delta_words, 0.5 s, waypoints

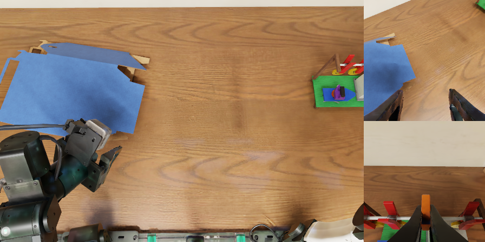R 524 656 378, 0 41 91, 100 -1 1, 8. L -155 613 156, 44 62 65, 83 -1 -56, 50. Camera 883, 0 95 32, 100 0 0

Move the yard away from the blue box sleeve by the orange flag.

R left 3 down 8 near 3 tipnear 1 tipleft 1 close 8 L right 0 close 1
